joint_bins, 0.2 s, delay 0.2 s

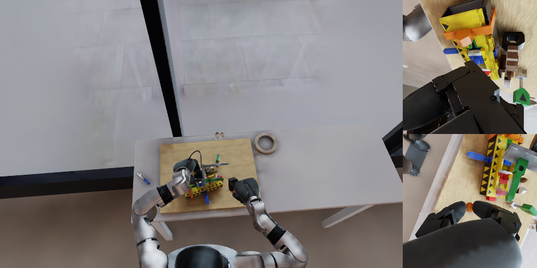R joints -8 -60 26 -31 -23 25 2, 282 -135 129, 20 36 -91, 84 43 34, 9, tips -10 68 124, -10 86 122, -47 34 57. L joints -74 30 -64 8 -31 70 -2, 343 3 135, -23 -64 -74, 97 -6 -25, 15, tips 23 67 119, 27 89 124, 51 33 44. Camera -41 -21 1173, 49 0 -87, -3 -100 -2

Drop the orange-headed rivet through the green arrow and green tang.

127 142 116 131 144 131 125 0 128 128 128 128 128 128 128 128 128 128 128 129 127 128 129 128 0 128 128 128 128 128 128 128 128 128
